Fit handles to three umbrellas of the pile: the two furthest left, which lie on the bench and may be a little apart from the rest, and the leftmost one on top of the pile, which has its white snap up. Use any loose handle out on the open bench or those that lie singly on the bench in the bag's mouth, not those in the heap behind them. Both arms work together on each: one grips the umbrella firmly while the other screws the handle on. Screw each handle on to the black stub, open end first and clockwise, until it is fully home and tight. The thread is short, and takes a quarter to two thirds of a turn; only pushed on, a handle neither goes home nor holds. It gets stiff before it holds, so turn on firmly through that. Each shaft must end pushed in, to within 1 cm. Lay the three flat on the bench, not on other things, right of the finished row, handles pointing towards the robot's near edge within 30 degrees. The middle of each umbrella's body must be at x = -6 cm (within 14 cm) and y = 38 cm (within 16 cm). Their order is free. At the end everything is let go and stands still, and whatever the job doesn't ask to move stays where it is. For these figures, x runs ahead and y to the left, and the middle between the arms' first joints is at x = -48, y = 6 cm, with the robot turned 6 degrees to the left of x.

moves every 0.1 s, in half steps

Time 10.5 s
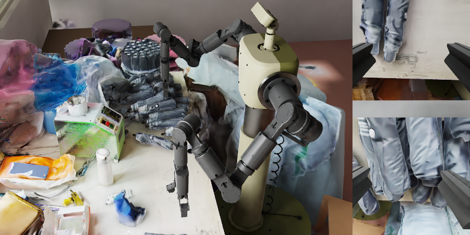C534 R481789727498600501488499599078e520752757 L504789519503600500485501599079e547754507

R508496483500492500500
R514496465500482500500 L496498502
R530490431500464498486 L496498502
R541484400500448498486e474476465
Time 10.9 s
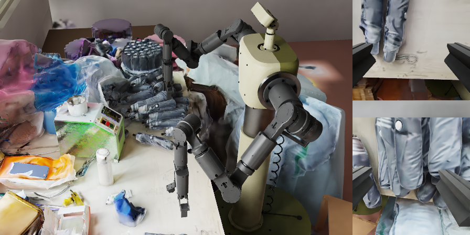C534 R486788717498600501469499595069e519752752 L504789519503600500485501599079e547754507

R545486386500442498479e470470460
R549488385500438498491
R550498381500438500495
R550506381500440500500
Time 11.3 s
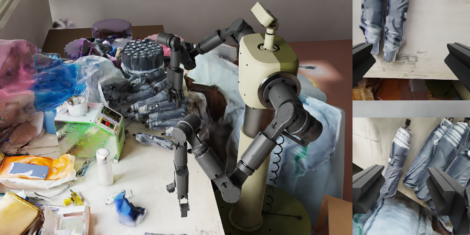C534 R496786692499600501430499571053e514748739 L504789519503600500485501599079e547754507

R550510381500440498500e483474436
R550516381500440498500e483468438
R549516383500438500500
R549516383500440500500
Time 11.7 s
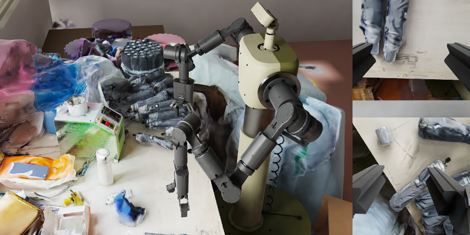C534 R507789667499600500405499532053e512743724 L504789519503600500485501599079e547754507

R546524393500446498500
R543532400500450498500
R527554437500470500500
R513576471500488500500
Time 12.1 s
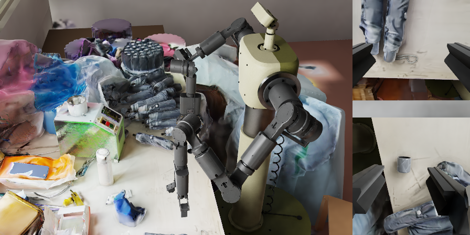C534 R514798649499600499400499502053e515743711 L504789519503600500485501599079e547754507

R505566492
R502544498
R502522500
R502506500
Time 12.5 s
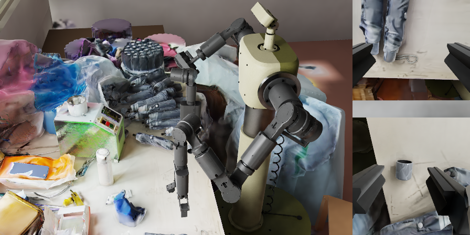C534 R514806649499600500400499501053e517747713 L504789519503600500485501599079e547754507

hold
hold
R504512504500502500500
R505524511500504500500
R508544521500510500500
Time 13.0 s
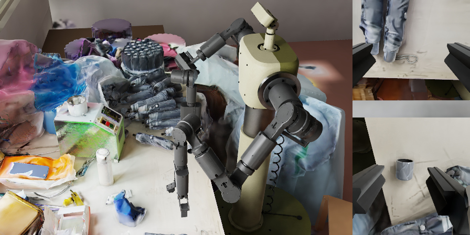C534 R515810650499600500400499504053e518749715 L504789519503600500485501599079e547754507

R509558525500514498500
R506548517500508498500
R503534506
R502530502
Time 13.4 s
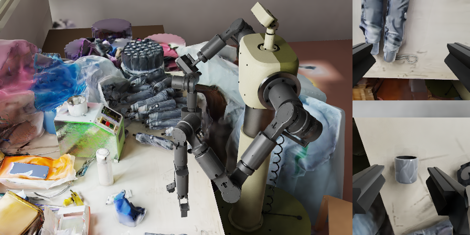C534 R516819653500600499400500509053e520754720 L504789519503600500485501599079e547754507

R502528498
R502526500
R500524500
R500518500
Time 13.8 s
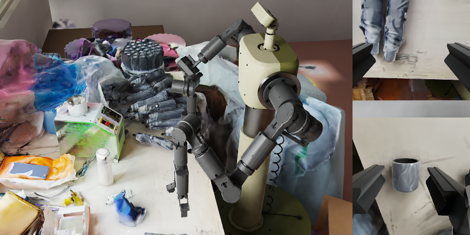C534 R516824653500600499400500509053e522756721 L504789519503600500485501599079e547754507

R502512500
R500506500
hold
hold
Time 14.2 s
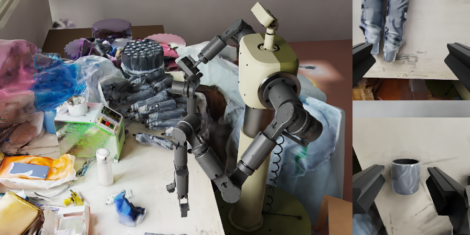C534 R516825653500600500400500509053e522756721 L504789519503600500485501599079e547754507

hold
R502502500500500500495
R502500500500500500495
R500500500500500500492
R500500500500500500492
